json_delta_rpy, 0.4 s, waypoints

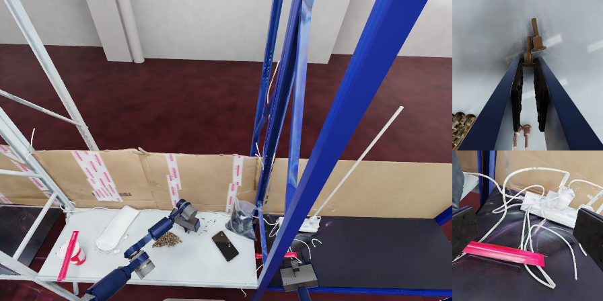R 388 -400 127, 93 -1 -37, 10 -96 27, 86. L 548 141 13, 3 -1 -100, -40 -92 -1, 9. Camera -43 -56 1281, 70 -1 -71, 1 -100 2

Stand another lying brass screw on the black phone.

{"right": {"position": {"x": 0.0, "y": 0.1, "z": 0.1}, "rotation": {"roll": -0.1, "pitch": 0.1, "yaw": -0.1}}, "left": {"position": {"x": -1.9, "y": 0.3, "z": 10.8}, "rotation": {"roll": 0.1, "pitch": 0.1, "yaw": -0.1}, "grip": 0.04}}
